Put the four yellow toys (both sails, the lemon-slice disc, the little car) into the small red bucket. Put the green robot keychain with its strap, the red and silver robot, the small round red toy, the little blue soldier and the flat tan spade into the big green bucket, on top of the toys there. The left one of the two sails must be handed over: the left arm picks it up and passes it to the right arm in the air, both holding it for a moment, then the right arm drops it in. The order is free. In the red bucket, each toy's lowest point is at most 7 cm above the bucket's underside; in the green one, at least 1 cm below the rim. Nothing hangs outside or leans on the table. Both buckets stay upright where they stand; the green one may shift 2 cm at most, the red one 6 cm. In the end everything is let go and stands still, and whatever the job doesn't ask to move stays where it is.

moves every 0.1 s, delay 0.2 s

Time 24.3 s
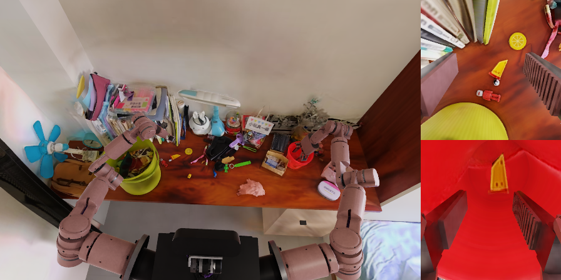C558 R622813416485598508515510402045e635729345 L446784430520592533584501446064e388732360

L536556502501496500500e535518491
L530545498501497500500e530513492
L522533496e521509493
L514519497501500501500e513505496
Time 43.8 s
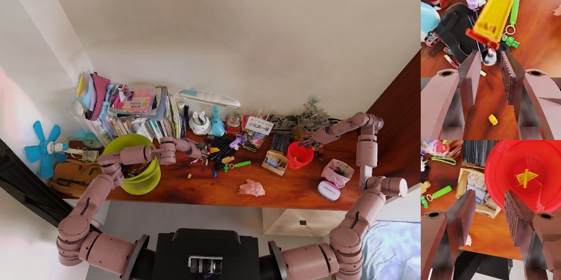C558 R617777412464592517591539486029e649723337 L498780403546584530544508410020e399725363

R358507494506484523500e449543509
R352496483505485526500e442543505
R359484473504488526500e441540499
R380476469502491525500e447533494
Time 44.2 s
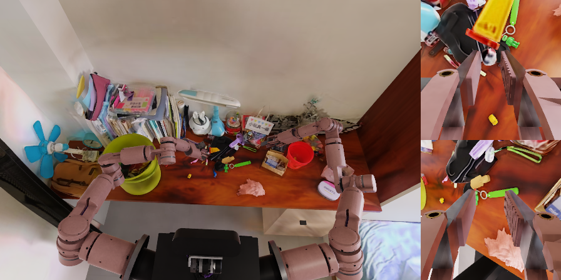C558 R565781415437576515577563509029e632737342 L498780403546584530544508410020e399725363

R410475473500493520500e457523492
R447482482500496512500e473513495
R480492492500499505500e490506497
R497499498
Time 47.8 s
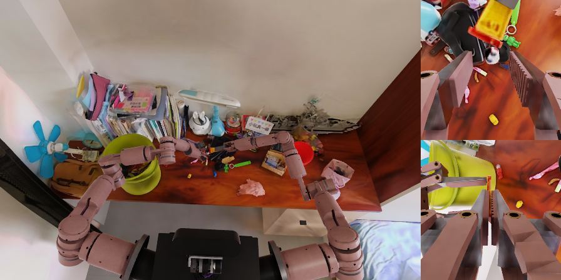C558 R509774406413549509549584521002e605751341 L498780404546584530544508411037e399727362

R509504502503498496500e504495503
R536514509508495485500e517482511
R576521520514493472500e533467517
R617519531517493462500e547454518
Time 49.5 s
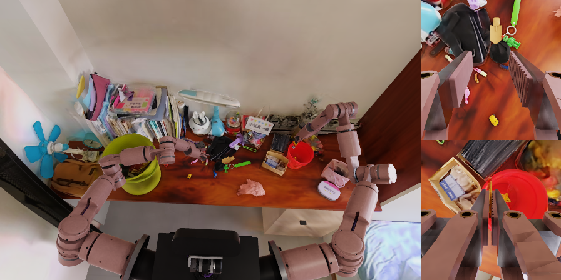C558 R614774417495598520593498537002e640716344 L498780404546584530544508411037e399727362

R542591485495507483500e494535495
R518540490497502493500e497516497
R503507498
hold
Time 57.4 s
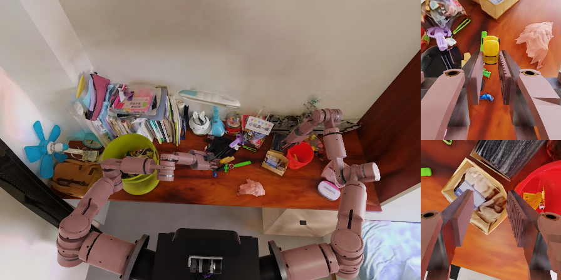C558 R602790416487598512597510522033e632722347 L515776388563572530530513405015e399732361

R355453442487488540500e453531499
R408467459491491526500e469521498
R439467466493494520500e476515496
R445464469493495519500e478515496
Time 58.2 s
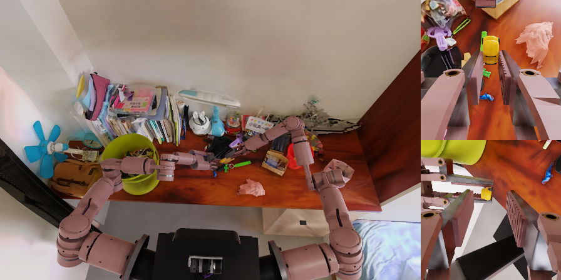C558 R524767391425564486558575532033e608739347 L515776388563572530530513405015e399732361

hold
R493505497e497503498
R481515492e491511495
R479517490e489512494
R489508493e494506497
R498502498
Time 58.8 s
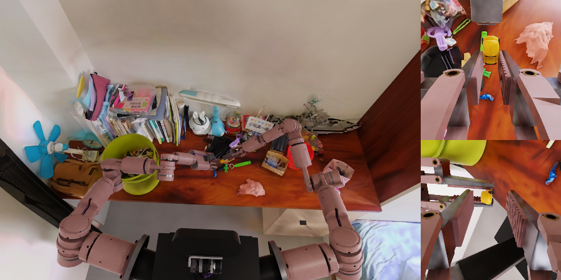C558 R520770390424564486558575532033e607741347 L515776388563572530530513405015e399732361

hold
hold
hold
R500500500500500500467
R500500500500500500467
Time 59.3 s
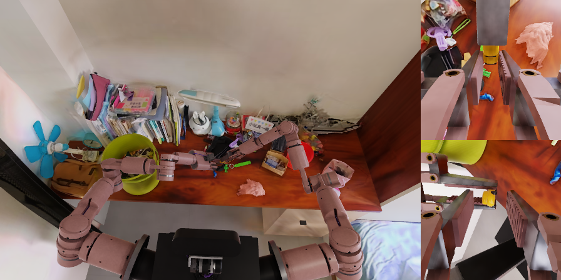C558 R518772389424564486557575532033e605742346 L515776388563572530530513405015e399732361

R500500500500500500478
R500500500500500500488
R500500500500500500488
R500500500501500500488
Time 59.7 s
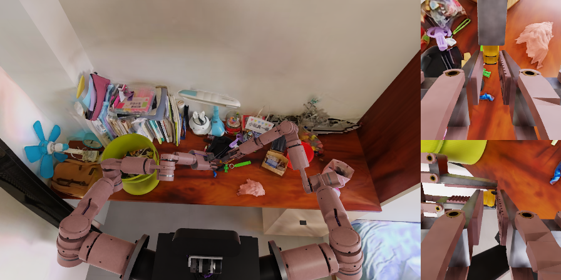C558 R518772389424564486557576531013e605742346 L515776388563572530530513405015e399732361

hold
hold
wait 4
R500500500500499500507 L500500500500500500522
L501500500500500500522
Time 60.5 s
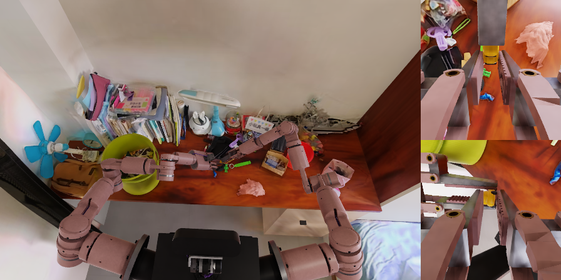C558 R518772389424564486558575531013e606743346 L515776388563572530530513405015e399732361

L500500500500500500516e505510496
R500499500499501500507 Le504510496
hold
hold
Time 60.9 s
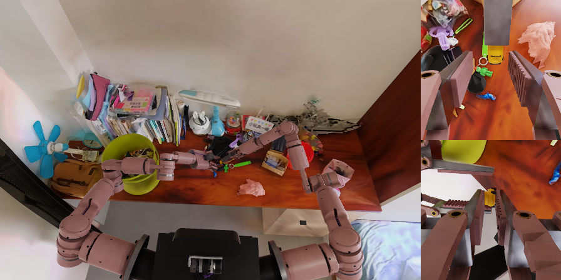C558 R518772389424564486557575532011e606742346 L514776389563572530530513406036e399734360

hold
hold
hold
R514510509501502494500e505494503
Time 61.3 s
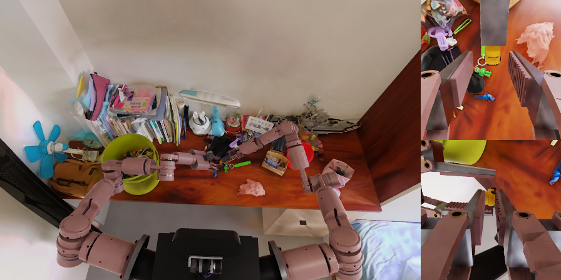C558 R518772389424564486558575532010e606742346 L515775389563571530530513406036e400734360

R556530533503507479500e520479509
R613543559505516464500e537462513
R664535572506524456500e550451510
R606514542504515474500e531469505
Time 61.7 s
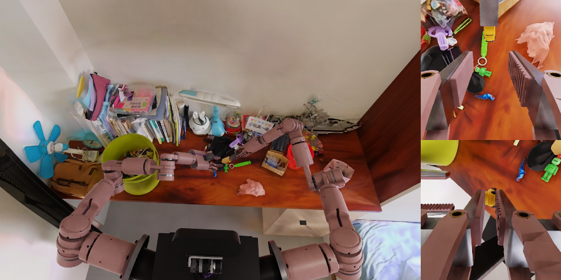C558 R536781397439579493575560528010e611737348 L515775389563571530530513406036e400734360

R612498532503516476500e529469500
R647493531503523470500e536463497
R617485520503519478500e530470496
R546492505501507491500e511488498
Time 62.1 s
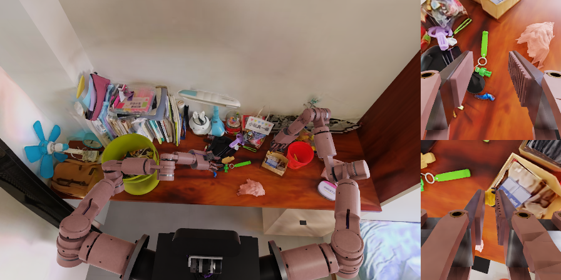C558 R584789412477597505597523509010e625723349 L515775389563571530530513406036e400734360

R508498501
hold
hold
R500500500500500500507
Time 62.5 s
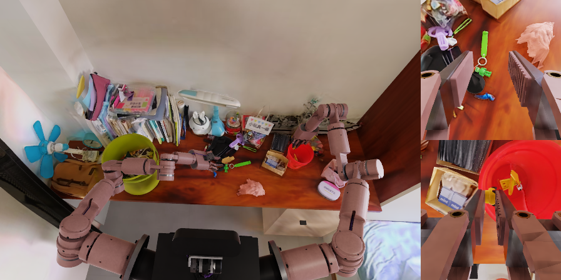C558 R614784416497600509600503493010e632716348 L515775389563571530530513406036e400734360

hold
hold
R500500500500500500507
hold
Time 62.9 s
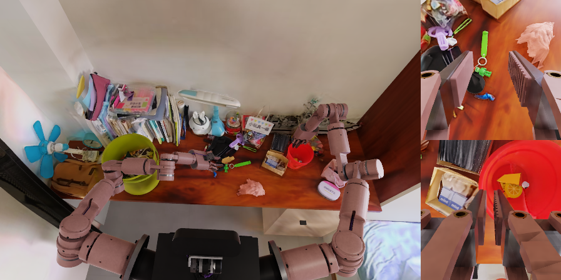C558 R614784416497600509600503493007e632716348 L515775389563571530530513406036e400734360

hold
R500500500500500500507
hold
hold
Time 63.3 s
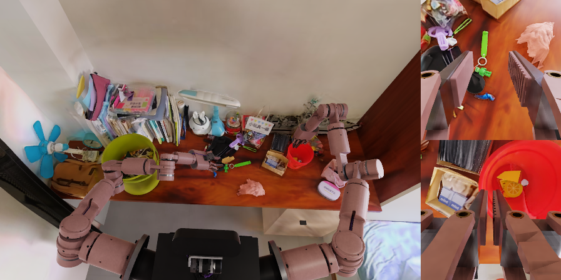C558 R614784416497600509600503493004e632716348 L515775389563571530530513406036e400734360

R500500500500500500507
hold
hold
R500500500500500500507
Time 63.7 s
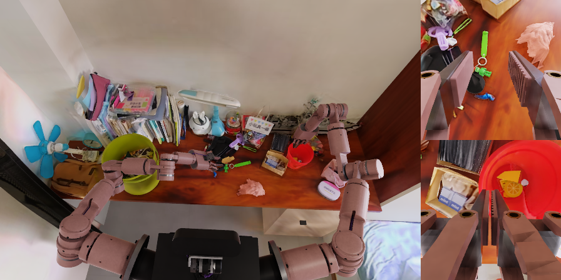C558 R614784416497600509600503493001e632716348 L515775389563571530530513406036e400734360

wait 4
R509517502500505496500e497506500
R531554505500513487500e491519500
R547578502500516480500e485529499
R538562497500511484500e487525498
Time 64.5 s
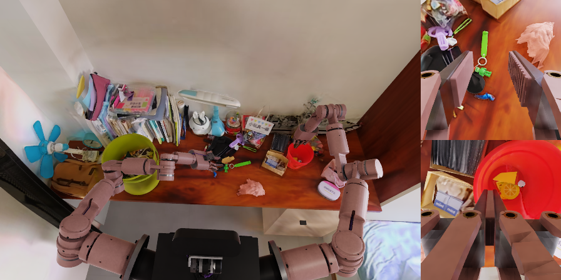C558 R618790417504599510599498486000e631717348 L515775389563571530530513406036e400734360

R515527497500504493500e494512499
R503505499
hold
hold
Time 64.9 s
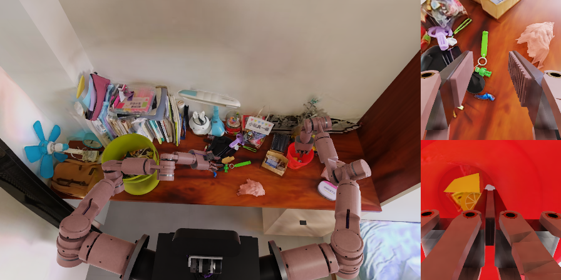C558 R630810415523597506594480474000e627725348 L515775389563571530530513406036e400734360

hold
R499500500500500500540
R500500500500500500540
R500500500500500500533
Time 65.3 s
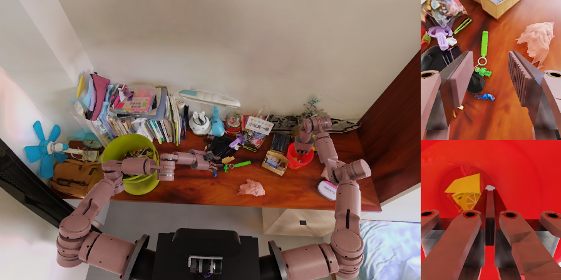C558 R630810416523597507594480474005e627725348 L515775389563571530530513406036e400734360

R500500500500500500514
hold
hold
hold
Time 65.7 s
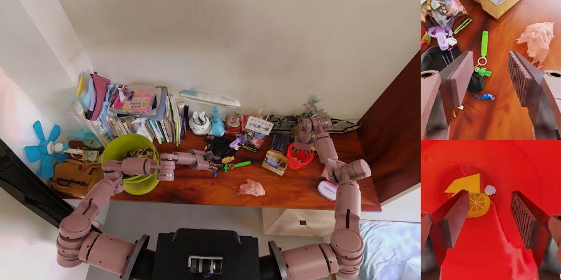C558 R630810416523597507594480473041e627725348 L515775389563571530530513406036e400734360

L500502501e501499500
L497505504498497501500e502499500
L493510508496492502500e504500500
L491514511494489502500e505500500
L487519514492486502500e505501500
L483523517491482502500e506501499
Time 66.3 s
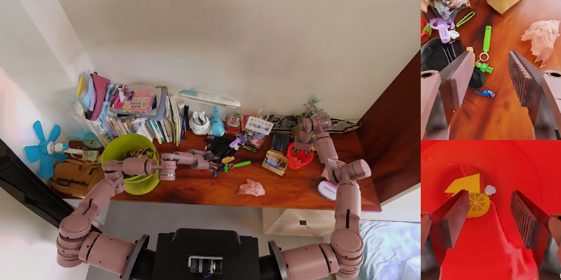C558 R630810416523597507594480473042e627725348 L513778390561573531535510407036e400735360

L480525518490480503500e508501499
L476527518489477503500e509500499
L473528518489474503500e509500499
L469529518490472504500e510501499
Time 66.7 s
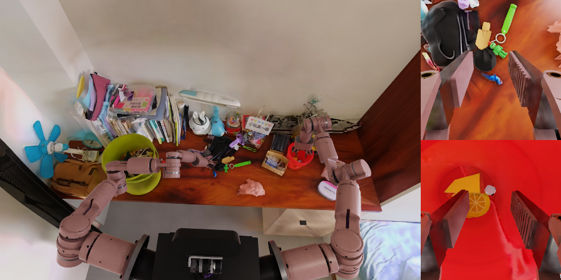C558 R630810416523597507594480473042e627725348 L505789399547581536561499421036e403735360

L466528516491471503500e510501499
L464528514492470503500e510501498
L461527513492468504500e512500498
L460524510493467504500e513500498
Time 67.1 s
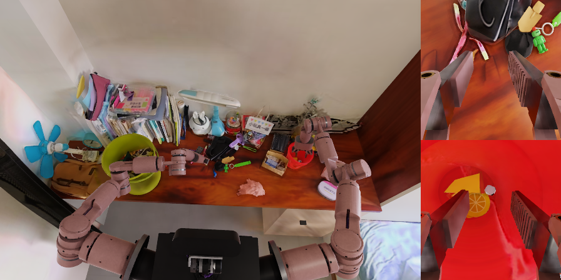C558 R630810416523597507594480473042e627725348 L491801407526588539589493455036e408735359

L459521507496467504500e511500498
L458518505497467504500e510500498
L458516502498468505500e511500498
L459513500500469505500e510500498
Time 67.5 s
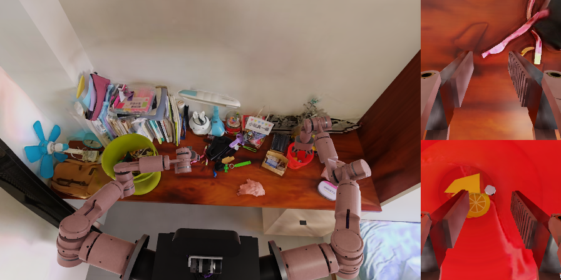C558 R630810416523597507594480473042e627725348 L474811412500593538600497505036e412735358

L461510499501471505500e509500498
L463507497502473505500e509500498
L467505495503474504500e508500498
L470503494503477504500e507500498
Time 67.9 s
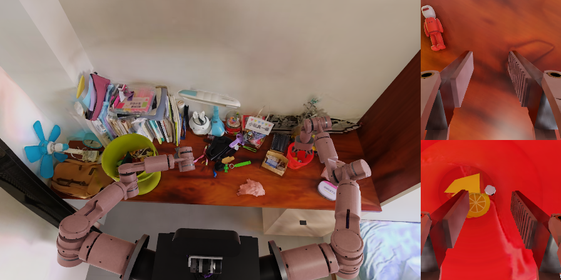C558 R630810416523597507594480473042e627725348 L456816413477592533587504549036e417735357

L473501494503480505500e507500498
L478501495504483504500e506500498
L483500496503487503500e504500499
L487499497502491502500e503500499
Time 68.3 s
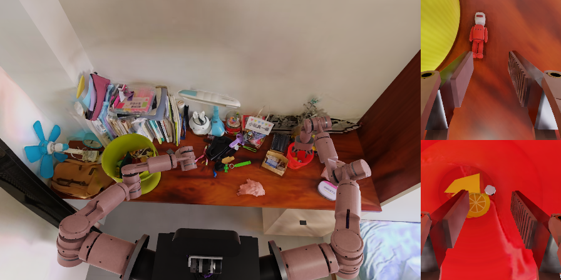C558 R630810416523597507594480473042e627725348 L443818411461588527565505575036e420735356

L493500497501495501500e501500500
L498500499e501499500
hold
hold
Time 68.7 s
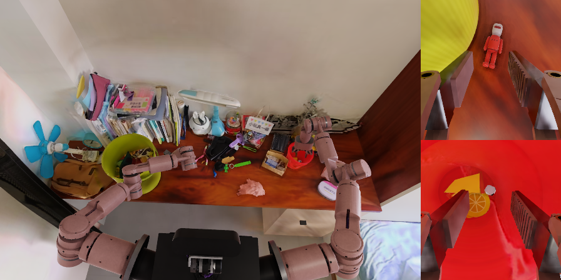C558 R630810416523597507594480473042e627725348 L439817410456586525556505582036e421735355

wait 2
L498510501e501505498
L493529503e502513494
L491533502e502514494
L495517499e500507497
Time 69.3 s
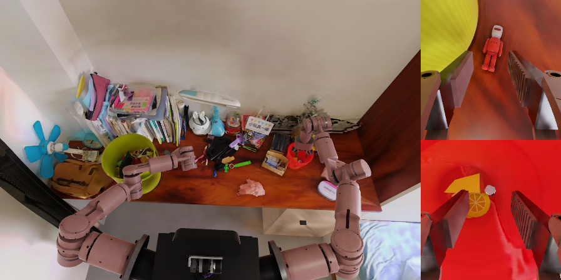C558 R630810416523597507594480473042e627725348 L438818411456586525556504583036e421736355

L500503499
L500500500
hold
hold
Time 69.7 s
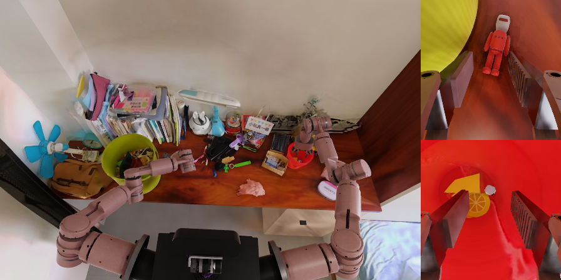C558 R630810416523597507594480473042e627725348 L436827411456586525556505583036e422739353

hold
L500500500500501500495
L500500500500501500495
L500500500500500500491
L500500500500500500491
L500500500500500500491
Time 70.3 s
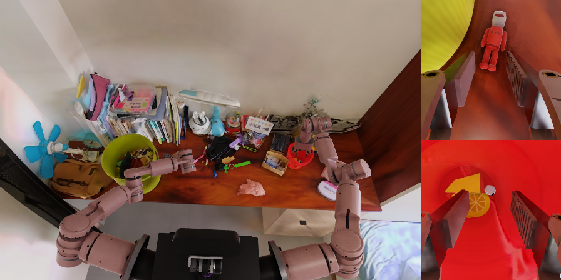C558 R630810416523597507594480473042e627725348 L437827411457587525557504582031e422739353

L500500500500500500491
L500500500500500500491
L500500500500500500495
L500500500500500500495
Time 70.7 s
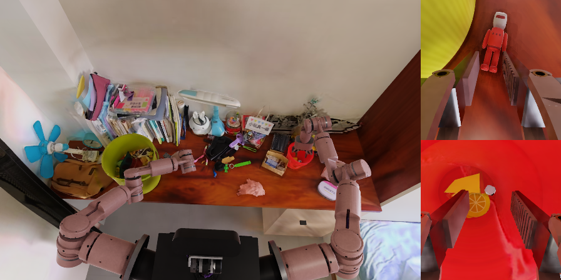C558 R630810416523597507594480473042e627725348 L437827411456586525557505582024e422739353

L500500500500500500495
L500500500500500500505
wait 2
L503493503502500500500e500500500
L509475510505499498500e499497502
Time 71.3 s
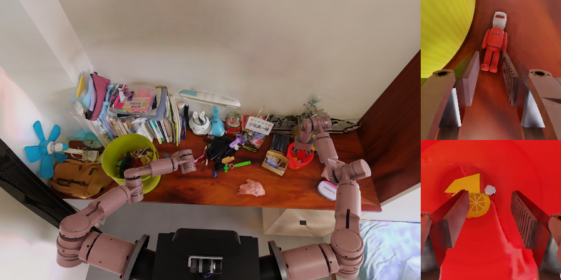C558 R630810416523597507594480473042e627725348 L437827411456586525557505582023e422739354

L515450518510496496500e497494503
L515427524515492493500e497491504
L508411526518488491500e496490505
L496402523520484489500e497489504
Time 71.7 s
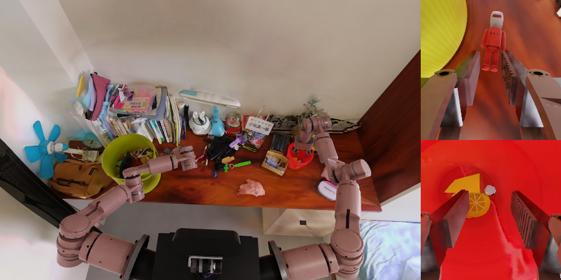C558 R630810416523597507594480473042e627725348 L440812416458585533553493585022e421738354

L484405515520481487500e496491504
L476419506518480487500e496492503
L475439499513483489505e497494502
L482465497508489493500e499496501
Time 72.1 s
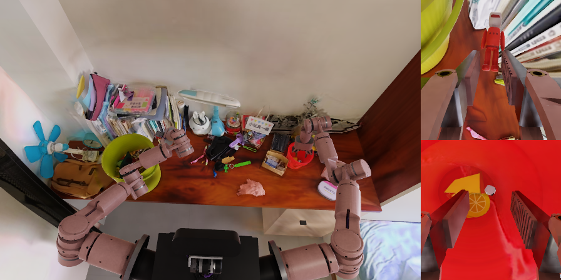C558 R630810416523597507594480473042e627725348 L437772424463581546527462589021e419734356

L493487499503496497500e499499500
hold
hold
hold
